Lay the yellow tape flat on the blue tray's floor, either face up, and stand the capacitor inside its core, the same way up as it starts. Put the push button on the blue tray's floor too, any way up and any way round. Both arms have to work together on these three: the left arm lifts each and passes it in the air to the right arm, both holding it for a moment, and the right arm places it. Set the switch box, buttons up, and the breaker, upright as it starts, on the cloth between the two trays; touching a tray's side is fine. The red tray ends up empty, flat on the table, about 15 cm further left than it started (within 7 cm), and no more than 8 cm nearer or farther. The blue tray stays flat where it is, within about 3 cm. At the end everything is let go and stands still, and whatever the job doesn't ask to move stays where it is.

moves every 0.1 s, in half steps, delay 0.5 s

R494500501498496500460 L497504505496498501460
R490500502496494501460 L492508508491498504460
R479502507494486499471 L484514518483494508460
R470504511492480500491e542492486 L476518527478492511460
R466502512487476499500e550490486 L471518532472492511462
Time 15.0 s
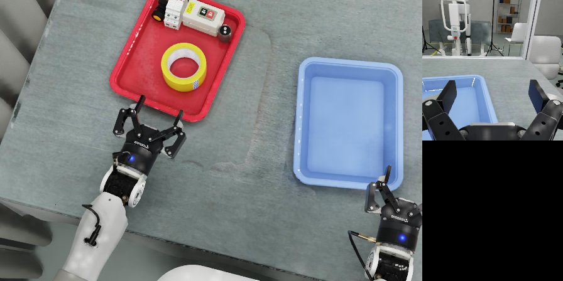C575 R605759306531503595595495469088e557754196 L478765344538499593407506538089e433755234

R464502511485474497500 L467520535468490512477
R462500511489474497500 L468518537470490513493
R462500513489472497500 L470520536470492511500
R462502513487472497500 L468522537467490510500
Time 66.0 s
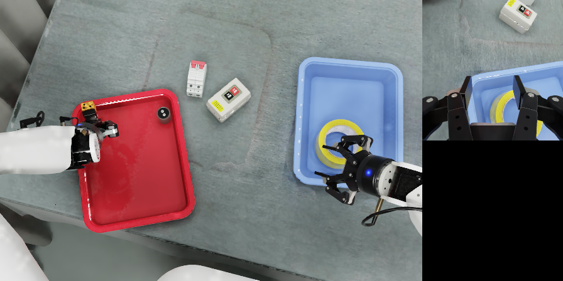C575 R561767310444573539529474592054e616706233 L433791337490584553402499483035e402695289

R492498502 L532492496500520502490
R489498505e500482516 L548490495501528504490
R485498506500498500500e499478521 L558488494501534504490
R485496506 L562486493501538504490
R483496506 L564484493503538503490
R483498504 L566484492503538503490
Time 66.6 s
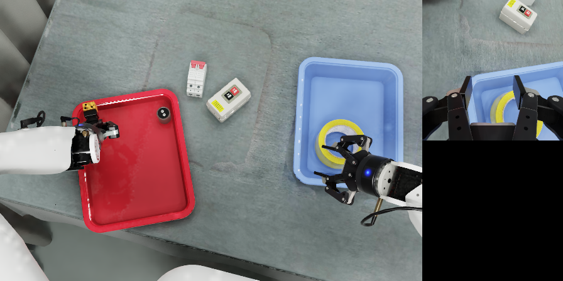C575 R560767310444573539529474592054e615706234 L435790336492584553401499488035e403694290

R483498506500498500500 L566484492501538504490
R483498506e496484519 L566484494501538504490
R484500504e496482519 L565484495503538503490
R485496506501498498500 L564486493503538503490
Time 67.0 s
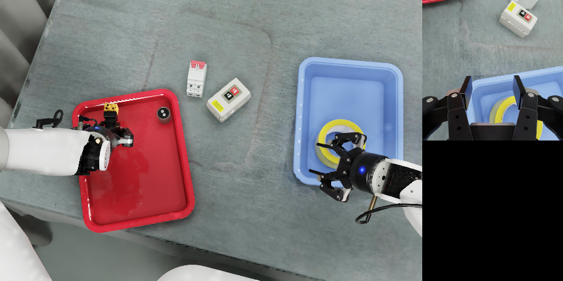C575 R557767311444573538529474592054e615703237 L446788335503584554401495512035e407691293

R483498506 L564486491503538503490
R483498504 L566484490503538503490
R483498504500498500500 L564484491503538503490
R483498504e494490518 L564484493505540503490
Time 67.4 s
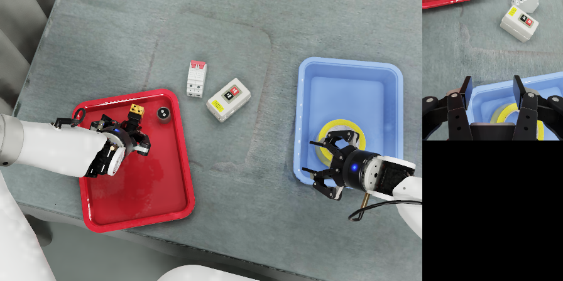C575 R554766312444573538528474592054e614703239 L459785333515584553408492539035e413688297

R484500504e494488518 L564486493505538503490
R485498506 L562486493505538503490
R483498506500498500500 L562484493505538503490
R483498504 L560484494505538503490
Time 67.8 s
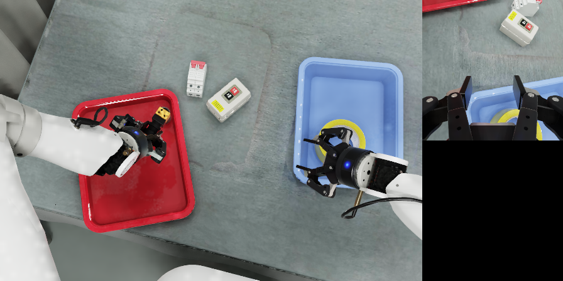C575 R550766313444574538527473592054e613702242 L472782331527583548423489562035e421684301

R484498504 L562484493505538503490e534490506
R483498506500498500500 L562486493505536503490e532494505
R483498506 L564486493506536501490
R485498506 L564486493506538501490
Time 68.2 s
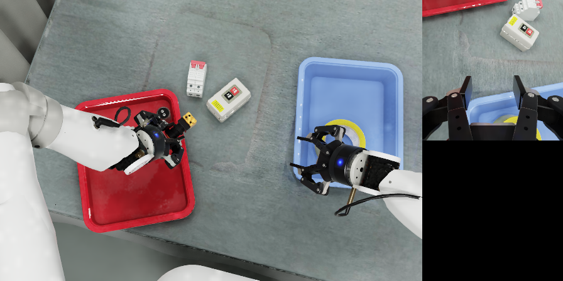C575 R547765314443573537526473593054e612701245 L485780329538583541443485581035e429680304

R485498506e492490516 L562486493505538503490
R483498506500498500500e492488518 L560484494507538502490
R485498506 L556486495506536501490
R486498503 L549488496504530501490
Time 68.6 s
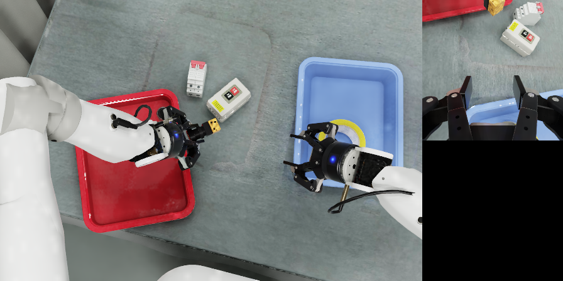C575 R544765315443574537525473593054e610701247 L497777327546582532468482593035e437677305

R490500502 L538490497504522501490
R492500502 L532492496504518499490e515504501
R494500501 L528494495502516500490e508506500
R495500503 L522498497502512500490
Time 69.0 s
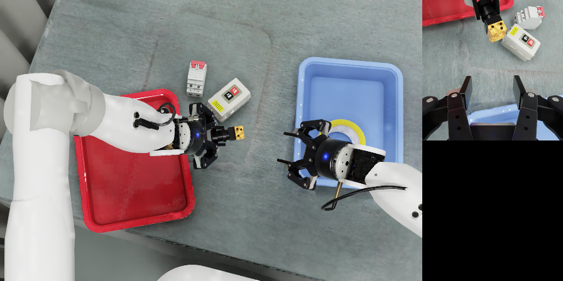C575 R540765316443574536524473593054e608700250 L510774325553582521495478597035e446675306

R495500503 L517498496502510500490
L517498494500510500490
R499500502 L514498497500508500490
R499500502e498490507 L514498499502506500490
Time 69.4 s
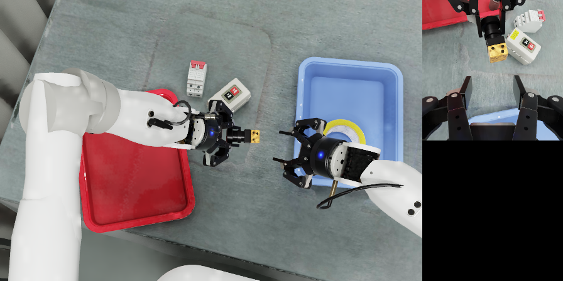C575 R538765316443574536524473593054e607700251 L517772324556582515511475596035e451674306

R498498500500498498500e498490509 L514496497502508500490
R498498500 L516496496500508498490
L510496500
L504500499
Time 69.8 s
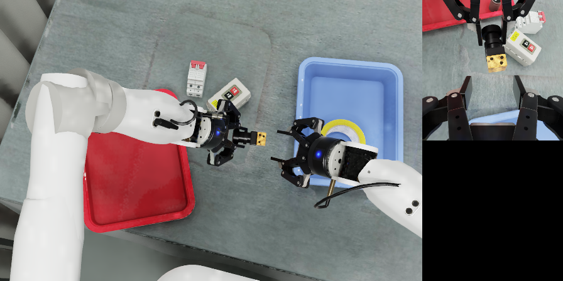C575 R537765317443574536524473593054e607700252 L520772324556582512518474595035e453674306

hold
hold
R493506506
R488514509
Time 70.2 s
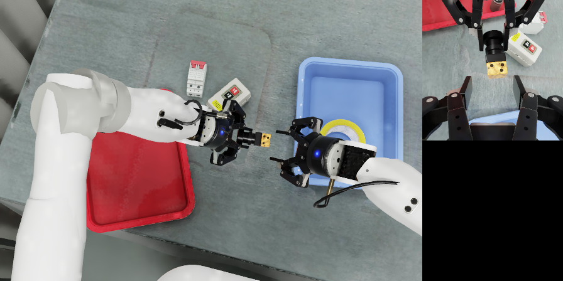C575 R537765317443574535523473594054e606699253 L522771324557581510522474594035e455674305

R482520511
R482520509
R483518506
R489516505
R491514504
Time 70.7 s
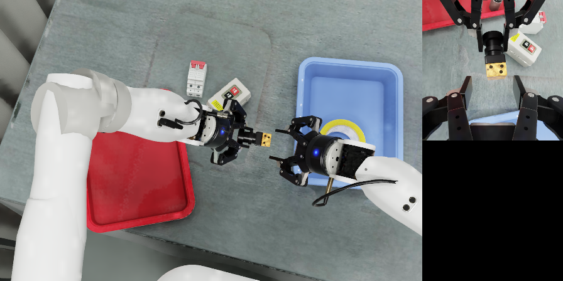C575 R536765318443574535523473594054e606699253 L522771324557581510522474594035e455674305

R494510501
R494510499
R492512502
R490512502
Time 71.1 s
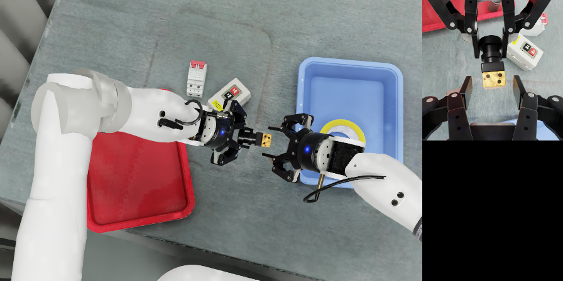C575 R533768320443574535523473594054e602702256 L523771323557581509522474594035e455675305

R492510502
R496508501500498500460
R500506498500498500460
R501504498498500500460
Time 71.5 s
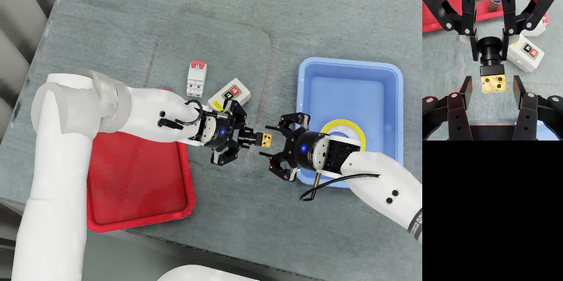C575 R532770321443574535523473594054e601703257 L523771323557581509522474594035e455675305

R500502498498500500471
R500502498500500500471
R500502498500500500471
hold
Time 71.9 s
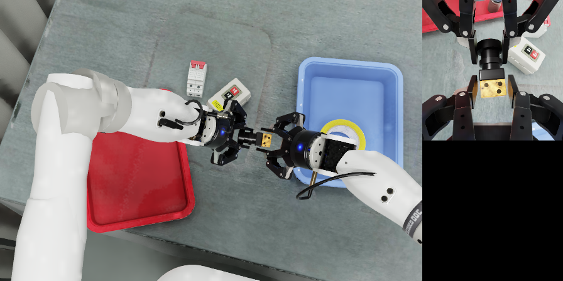C575 R530771322443574535522473594036e599704258 L523771323557581509522474594035e455675305

hold
hold
hold
L500498500500500500519
L500498500500500500519
L500498502500500500516
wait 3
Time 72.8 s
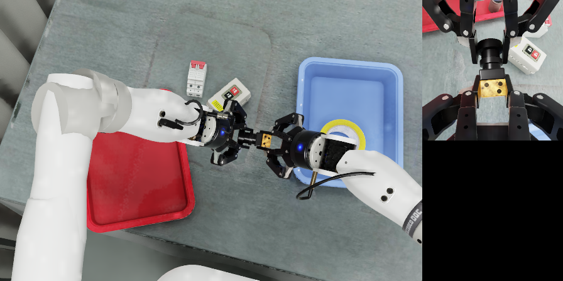C575 R530772321443574535522473594031e599704258 L523771323557581509522474594035e455675305

hold
L492488500
L485478497
R508492500500506502490 L469468499
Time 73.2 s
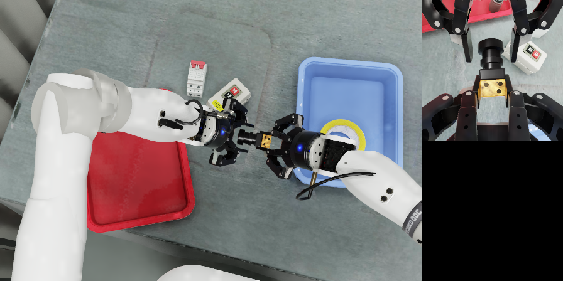C575 R530772321443574535522473594030e599704258 L523771323558581509522474594052e455674305

R516484500499510502490 L455462501500498500500
R534472498496520501490 L451474510500492498500
R545458499496528501490 L452490514497490495500
R555462499497532503490 L452510516495488495500
R559470498497534503490 L455522517495486495500
R561490496495536503490 L457528517492486494500e455534501
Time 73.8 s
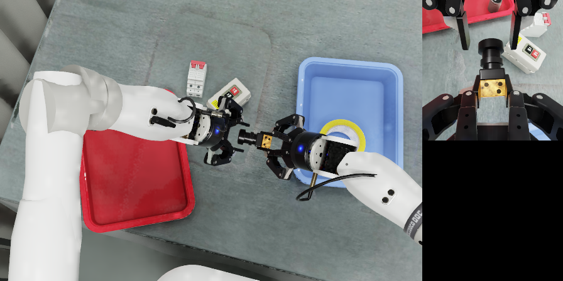C575 R531771321443574536524474593030e601703257 L519766323558581509522474594052e451670305

R561504496495536503490 L455530517492486494500e454534499
R560514492495536503490 L455528517494486493500
R558514492495536505490 L454528515495486495500
R558514492495536505490 L453530518493486496500
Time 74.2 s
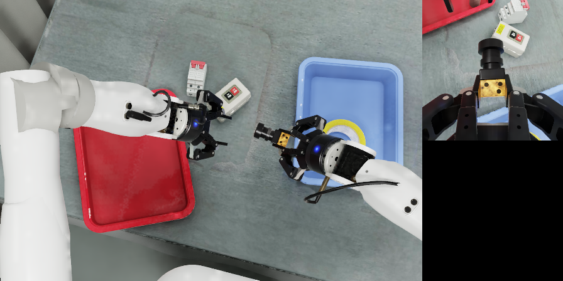C575 R540764320450574545544477587030e607701251 L510764326560579511514476596052e442669305

R560514494495536503490 L455530517492486494500
R560516494495534505490e510520465 L455530517492486494500
R558516494497534505490e510522465 L454530515493488496500
R560518492495536505490 L454530515493488496500
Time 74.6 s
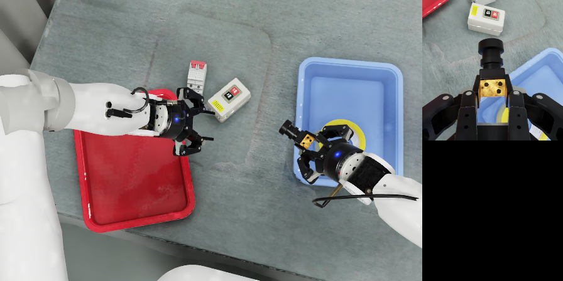C575 R552765319461575554566482573030e612701243 L502769330563576514504479598052e435674305

R557516490496536507490 L454530515492486494500e467536490
R558514492497536505490 L454532515492486494500e466536488
R558516492497536505490 L454530513492486494500
R556520495498536507490 L456530513492488494500
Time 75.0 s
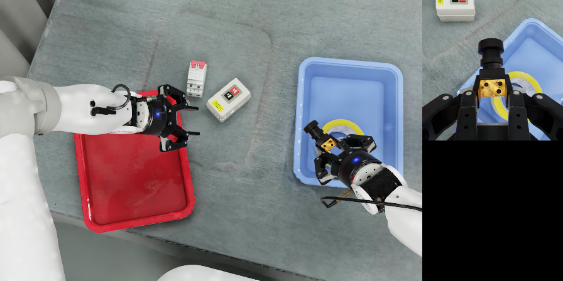C575 R564768319474575561583486553030e615704237 L494774334566574516494484598052e429679304

R560528494498536507490 L454528515494488493500
R556540493499534506490 L456528515494488493500
R548544495499530504490 L464526511493488496500
R534540494497522503490 L471522507495492497500
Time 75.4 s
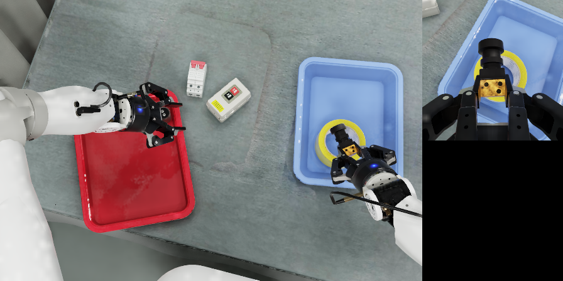C575 R576771317488576564595491529030e616706232 L485779338568571519484489598052e424686302

R524530498499516504490 L479516505497494497500
R520526499501514504490e490524492 L481514505498494499500
R518522498500512502490e490522492 L484512502496496499500
R514520497499510502490 L486510501
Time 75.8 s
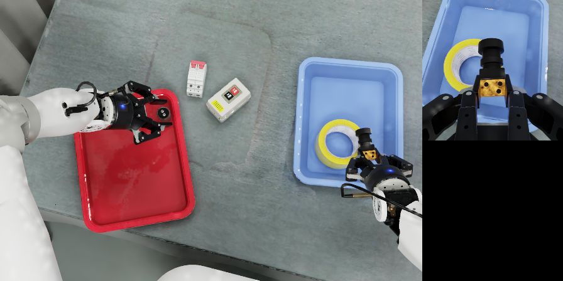C575 R588778316501576565600495504030e616709229 L477784341570568522475494597052e421691301

R512514499500508502490 L488510503498498499500
R510510500500506502490 L490508500
R508510500500506500490 L491508498500498498500
R509508502500506500490 L494508499
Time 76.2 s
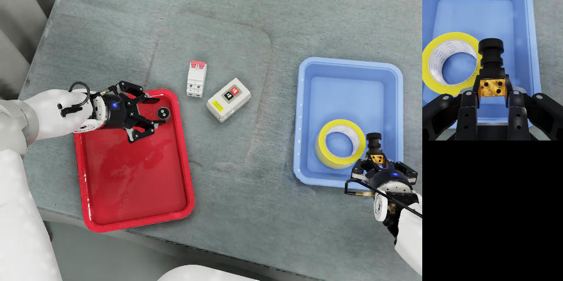C575 R594784316507577564600498492030e614714228 L473786343570567523471497596052e420694300

R506508501500504502490 L492508500498498500500
R508508500500506502490 L492508500
R504506501 L494506499
L497506497
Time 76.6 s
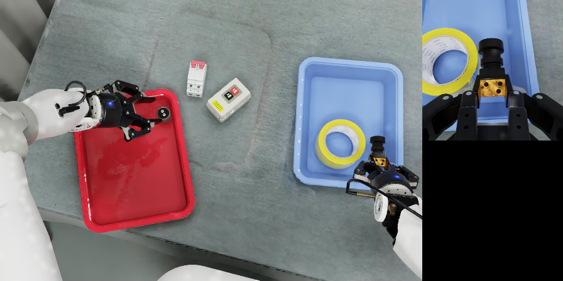C575 R596787315510577563599498486030e613716227 L471787344571566523470498595052e420696299

L499504496
L499504496
L499502496
L499502496
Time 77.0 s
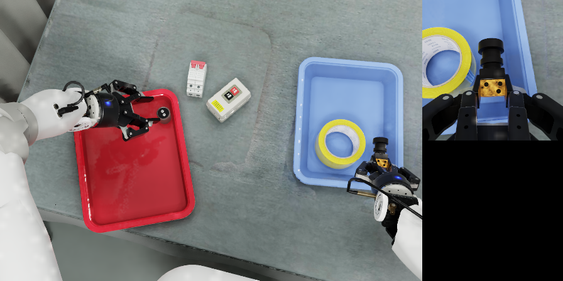C575 R598789315512577563598499483030e612717227 L470788344571566524469499595052e420697299

L499502496
L499502496
L500502498
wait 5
R500510498 L506512499
R500522498 L511522502
R499540496 L519540504
R499552496 L521554503500498498500
R499548494 L516556496
R497540497 L507550494
R500526498 L503532497
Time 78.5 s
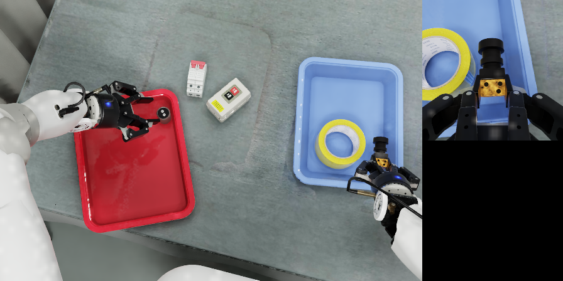C575 R598790316512577563598499482030e612718227 L470789344571567524469499595052e421698299

R497516497 L503518497
R499506496500498498514 L502506500500500500460
R499504496500498498513 L502502500500500500460
R500502498500500500510 L502500501500500500461
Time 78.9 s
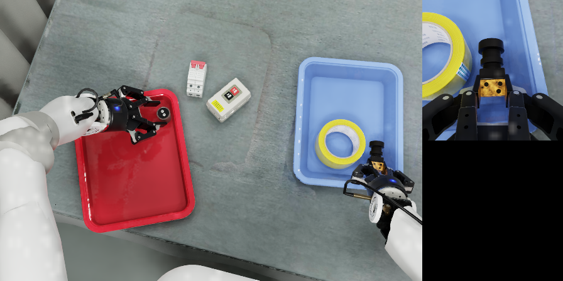C575 R598798316512577563598500482030e609722228 L473799345571566525468499595052e427707298

R499502496 L502500501500500500469
R499504496 L502500500500500500469
L502500500500500500469
hold
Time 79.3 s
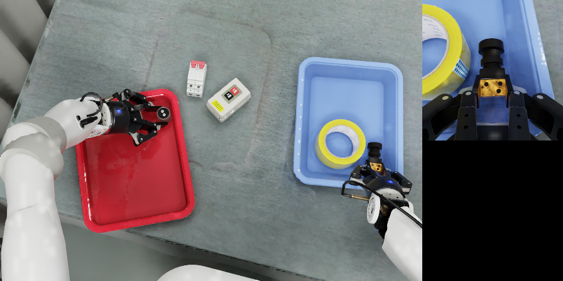C575 R598801316512577563598499482036e607723229 L473802345571566524468499595036e429712297

R500488498 L502488500
R500476498 L502476500
R504458499 L499456504
R504446501 L498446507
R505452503 L498450509
R504464501 L498462509
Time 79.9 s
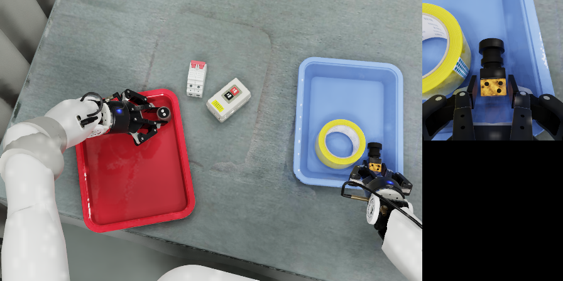C575 R598801315512577563598499482041e608723229 L474802345571566524468499595033e428711297

R502482500 L497480505e483488498
R502494501 L497492505e487498497
L498498500
hold
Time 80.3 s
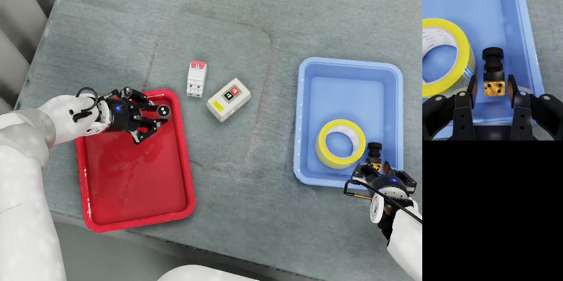C575 R597793315512577563598499482041e611720227 L474795344571566524468500595033e425704299

hold
hold
hold
hold
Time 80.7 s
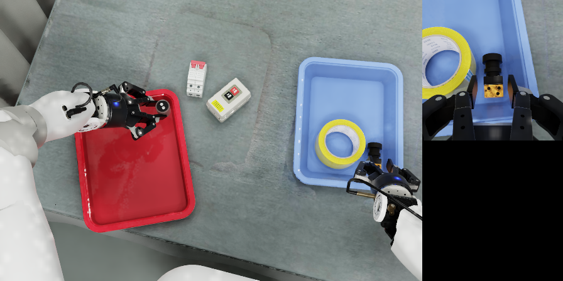C575 R598789315512577563598499482041e612718227 L474791345571566524468499595033e422700299

R494496499500494498513 L506498499
R487494499500490498513 L512496497500504500490
R471488501497482497508 L525488492502508500490
R459482500497474495500 L536484489506510501490
R449474502499468494500 L544482485506512501490
R447474501499466494500 L547480482506514501490
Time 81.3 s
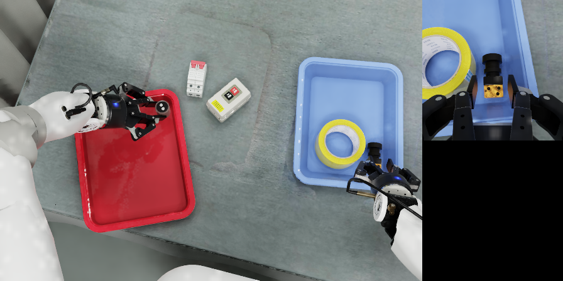C575 R598789315512577563599499483044e612717227 L474791345571566524468499595033e422700299

R443474503501464494500 L549480482506514501490
R443474503500464492500 L547480482506514501490
R445474501498464492500 L547480482506514501490
R443472503501464494500 L547480482506514501490
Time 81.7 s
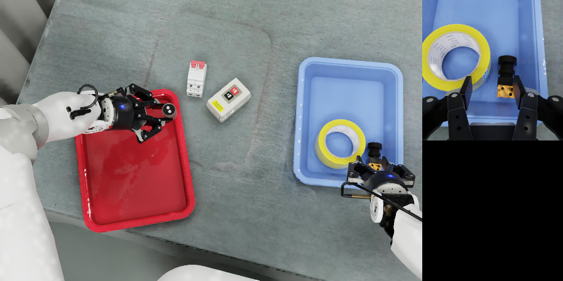C575 R591786315504578563600496498054e613715228 L479789343572566522473497596033e423699300

R443472503501464494500 L549480482506516501490e509494504
R441474502500464492500 L549480482506516501490e509496504
R441472504502464493500e494498518 L547480480506512499490
R441472502502464493500e492500518 L547482480506514499490
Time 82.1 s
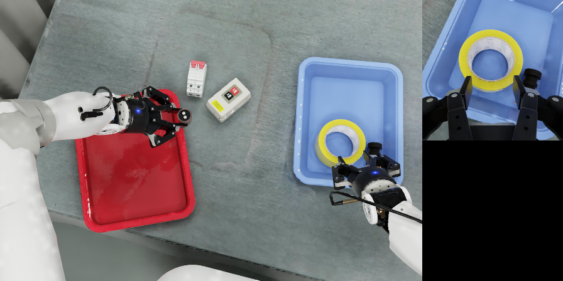C575 R579781315492578562597491524054e614711231 L488786339573566518483493598033e425696301

R441474502502466493500 L549480482508514498490
R439474502502464493500 L551480481508514500490
R441474502501464494500 L549480480506514501490
R443472503502464493500 L549478482506514499490
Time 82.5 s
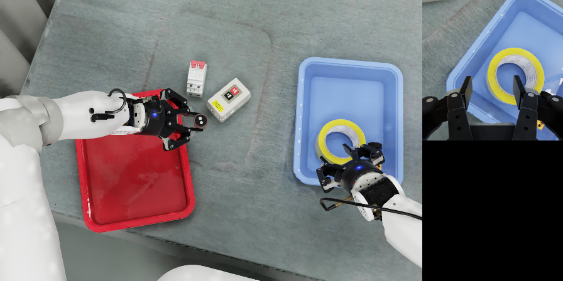C575 R568776316480579558586486549054e614708235 L497782335574566513493488599033e428694302

R443472503505464495500 L549480482506514499490
R443474502503464495500 L549480482508514498490
R445476503502466493500 L547480482508514498490
R453480503503472495500 L539484484506512499490
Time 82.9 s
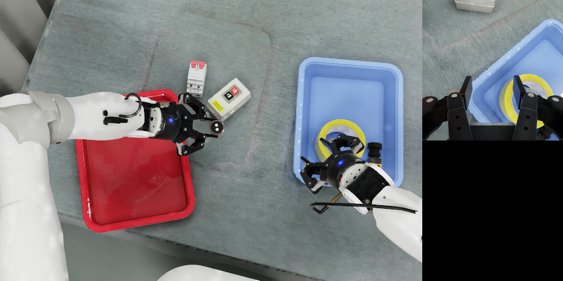C575 R556770316469580552570482569054e612707240 L506779331575565509503483599033e432692304

R464484503503478497500e484500520 L532486488504510499490
R471488501503482497500 L525488492502508501490
R475490500501486498500 L521490493502506501490e506502501
R480490501501488498500 L519492493504506499490e502506500
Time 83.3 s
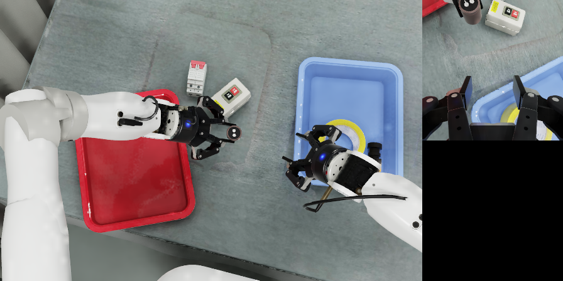C575 R544765316460580544549478585054e609704246 L516776327576564505512479597033e437690305

R484492502501490498500 L513496493
R487496499500490498500 L511498493
R489498498500492500500 L511498493500502500490
R490498500502494500500 L511496495502504500490
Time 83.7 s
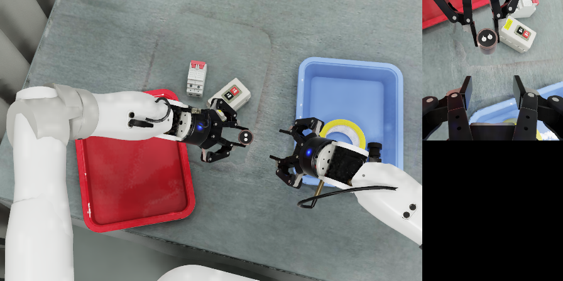C575 R537762316456581539534475591054e606703251 L521773324576564502518476595033e441689305

R489498498501492498500 L511496495
R487496499500492498500 L512494497
R492498500 L508496498
L504496499
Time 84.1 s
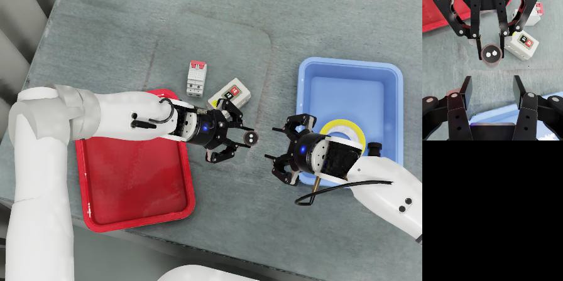C575 R534760317454581536528474593054e605702253 L524772324577564501520475595033e441690305

R501502496
R501502498
hold
hold
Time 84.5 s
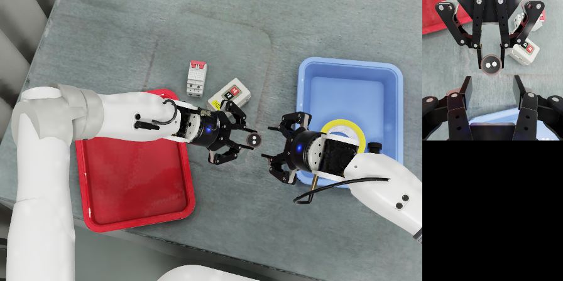C575 R532759317453581535523473593054e604702255 L525772323577564500522474594033e442690305

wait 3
R494508501
R489518505
R483524508
R483524508
R485520506
R488518503
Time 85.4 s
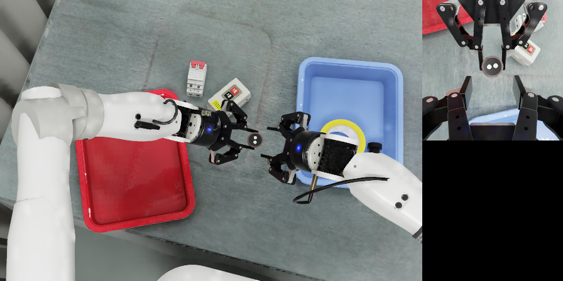C575 R532759317453581535523473594054e603702255 L526772323577564500522474594033e442689305

R490514502
R494510501
R495510503
R493512504500498502500
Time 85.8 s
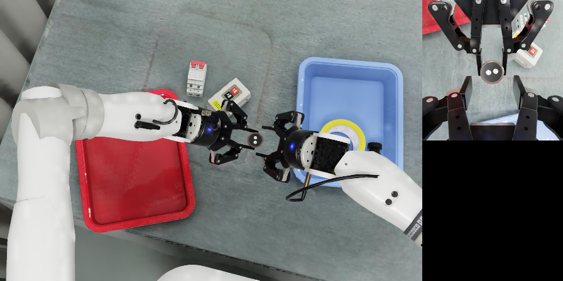C575 R529764319453581534523473594054e601704257 L526772323577564500522474594033e442689306

R490512502
R494510501
R496506501500500500460
R498504499500500500460
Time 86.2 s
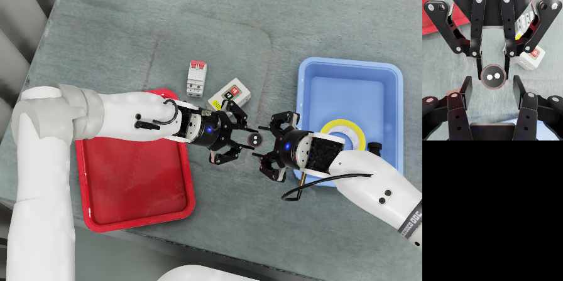C575 R528766319453581534523474594054e599705258 L526772323577564500522474594033e442689306

R498502499500500500460
R498502499500500500469
R498502499500500500469
R498502499500500500469
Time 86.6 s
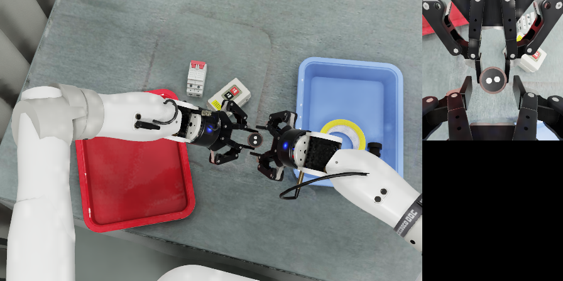C575 R527768320452581534522473594048e598706258 L526772323577564500522474594033e442689306

hold
hold
hold
hold
